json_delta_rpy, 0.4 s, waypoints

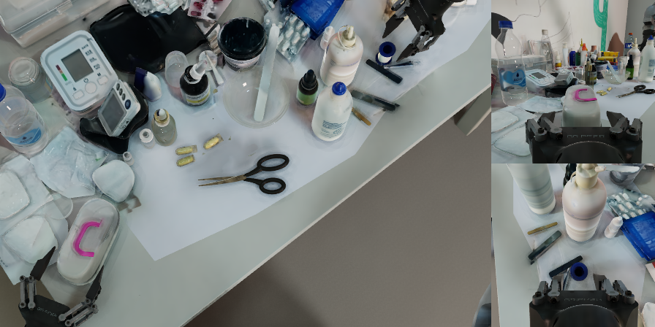R 513 -464 43, 1 37 -93, 100 -3 0, 49. L 406 185 59, 66 -73 -19, -74 -67 0, 85. Camera 101 34 1262, 26 -13 -96, -44 -90 0

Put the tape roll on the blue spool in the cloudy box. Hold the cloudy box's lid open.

{"right": {"position": {"x": 1.3, "y": 5.1, "z": -8.6}, "rotation": {"roll": 0.0, "pitch": 0.1, "yaw": 0.5}, "grip": 0.07}, "left": {"position": {"x": 2.2, "y": -2.9, "z": -2.1}, "grip": 0.42}}
